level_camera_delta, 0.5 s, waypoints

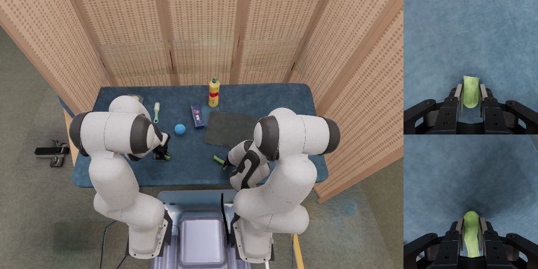R 123 1128 493, -23 95 20, -64 1 -77, 16. L -211 1135 544, 29 95 -12, -32 -2 -95, 17. Camera 1163, -1 86 51, 100 1 0

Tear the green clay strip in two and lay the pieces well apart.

R500508503499500501484 L502503503503500500483
